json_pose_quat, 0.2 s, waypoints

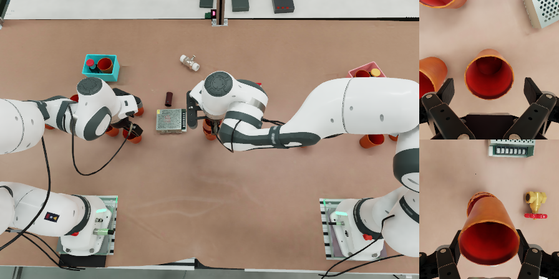R 342 29 177, 14 5 -99, 99 5 15, 68. L 329 379 95, 0 -1 -100, -42 -91 1, 88. Camera -39 29 1061, 32 2 -95, 1 -100 -1
{"right": {"position": [0.342, 0.029, 0.177], "rotation": [0.035, 0.686, 0.723, 0.067], "gripper": 0.068}, "left": {"position": [0.329, 0.379, 0.095], "rotation": [0.004, 0.977, -0.215, 0.001], "gripper": 0.088}}

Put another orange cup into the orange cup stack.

{"right": {"position": [0.343, 0.030, 0.174], "rotation": [0.035, 0.687, 0.723, 0.068], "gripper": 0.028}, "left": {"gripper": 0.089}}
